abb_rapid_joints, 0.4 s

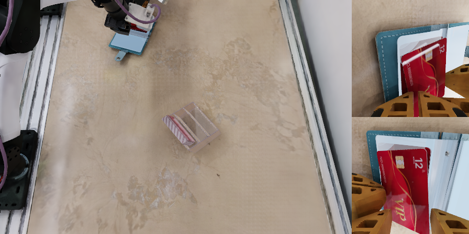R joints 59 129 98 -36 -3 76, 257 148 32, 15 35 -92, -26 -89 -38, 34. L joints -1 114 63 -53 42 20, 279 190 23, -19 -66 -72, -22 -69 69, 0. Camera 382 -537 753, 2 44 -90, 100 -3 1
T_ROB_R: MoveAbsJ [59.5,129.4,98.1,-36.2,-3.1,76.2], vmax, fine, tool0;
T_ROB_R: g_MoveTo 34.1;
T_ROB_L: MoveAbsJ [-0.7,113.8,63.4,-53.3,42.0,20.2], vmax, fine, tool0;
T_ROB_L: g_MoveTo 0.0;

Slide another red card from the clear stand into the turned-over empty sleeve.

T_ROB_R: MoveAbsJ [59.5,129.1,98.3,-36.5,-2.7,76.4], vmax, fine, tool0;
T_ROB_R: g_MoveTo 33.7;
T_ROB_L: MoveAbsJ [0.0,111.9,66.3,-59.1,39.3,21.8], vmax, fine, tool0;
